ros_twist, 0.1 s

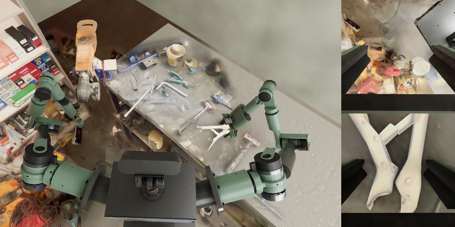R 341 -349 11, -8 33 -94, 97 23 0, 73. L 339 454 50, -9 -2 -100, -63 -77 7, 75. Camera -161 -46 1072, 49 0 -87, 3 -100 2

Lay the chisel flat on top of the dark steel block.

right_twist: {linear: {x: -0.001, y: 0.000, z: 0.099}, angular: {x: 0.00, y: 0.00, z: 0.00}}
right_gripper: {position: 0.075}
left_twist: {linear: {x: -0.018, y: -0.083, z: 0.046}, angular: {x: -0.21, y: 0.00, z: 0.09}}
left_gripper: {position: 0.075}
